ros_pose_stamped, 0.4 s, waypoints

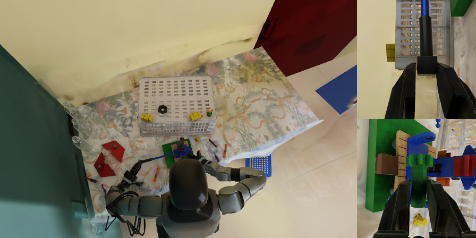R 241 -29 95, 51 61 -61, 68 14 72, 15. L 225 228 86, 81 -58 3, 4 1 -100, 20. Camera -43 47 1163, 43 -3 -90, -6 -100 0
right_pose: {position: {x: 0.2409, y: -0.0289, z: 0.0945}, orientation: {x: 0.485, y: 0.754, z: 0.439, w: 0.056}}
right_gripper: {position: 0.0146}
left_pose: {position: {x: 0.2250, y: 0.2284, z: 0.0861}, orientation: {x: -0.310, y: 0.624, z: -0.633, w: 0.338}}
left_gripper: {position: 0.0199}

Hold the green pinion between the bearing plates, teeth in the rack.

right_pose: {position: {x: 0.2435, y: -0.0295, z: 0.0934}, orientation: {x: 0.486, y: 0.755, z: 0.437, w: 0.056}}
right_gripper: {position: 0.0000}
left_pose: {position: {x: 0.2161, y: 0.2318, z: 0.0808}, orientation: {x: -0.316, y: 0.631, z: -0.626, w: 0.332}}
left_gripper: {position: 0.0000}
